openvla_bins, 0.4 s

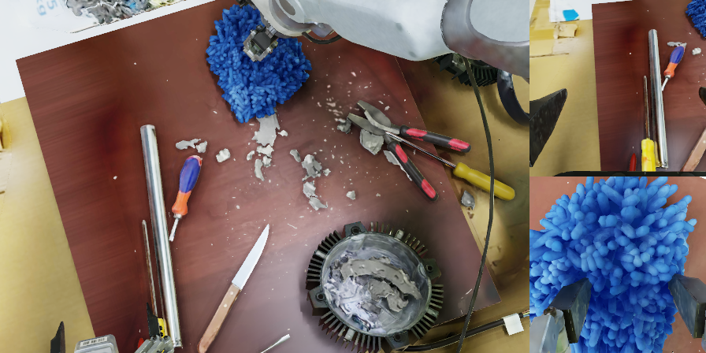R 2 -206 1256, -19 9 98, 70 -68 20, 59. L -191 164 980, -19 -60 77, 97 -21 8, 101. Camera 1194, 0 -29 -96

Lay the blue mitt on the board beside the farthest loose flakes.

130 126 114 129 127 128 203 128 128 128 128 128 128 255
